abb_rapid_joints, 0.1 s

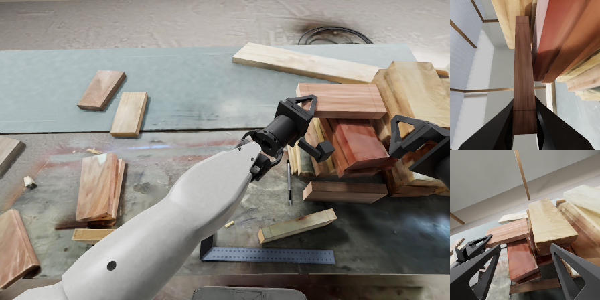R joints 30 -18 3 126 -39 -17 -22, 456 -246 282, 94 0 -34, -11 -95 -31, 89. L joints 10 19 -47 -86 -71 -1 -9, 570 -98 214, 73 -68 -3, -1 4 -100, 25. Camera 219 67 613, 49 5 -87, 4 -100 -4
T_ROB_R: MoveAbsJ [30.1,-18.4,3.1,125.7,-38.5,-16.6,-21.5], vmax, fine, tool0;
T_ROB_R: g_MoveTo 89.1;
T_ROB_L: MoveAbsJ [10.4,19.5,-46.9,-85.6,-70.5,-0.7,-9.3], vmax, fine, tool0;
T_ROB_L: g_MoveTo 24.9;

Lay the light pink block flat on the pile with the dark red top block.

T_ROB_L: MoveAbsJ [10.5,19.0,-47.0,-84.8,-71.0,-0.3,-9.8], vmax, fine, tool0;
T_ROB_L: g_MoveTo 0.0;
